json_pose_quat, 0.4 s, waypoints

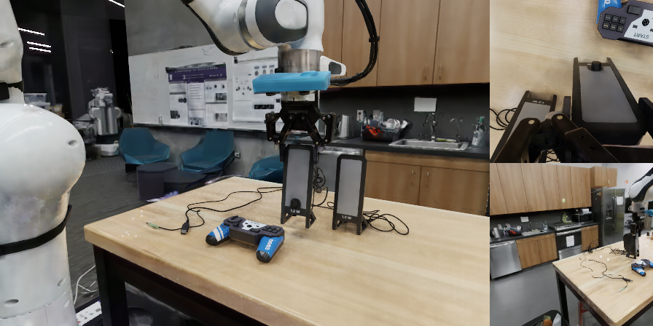R 454 -188 170, 0 0 -100, -12 99 0, 65. Camera -165 -469 305, 81 55 -20, 55 -83 -3
{"arm": {"position": [0.454, -0.188, 0.170], "rotation": [0.002, 0.062, -0.998, -0.002], "gripper": 0.065}}

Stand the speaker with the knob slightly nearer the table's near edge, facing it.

{"arm": {"position": [0.414, -0.245, 0.165], "rotation": [0.000, -0.027, -1.000, -0.002], "gripper": 0.024}}
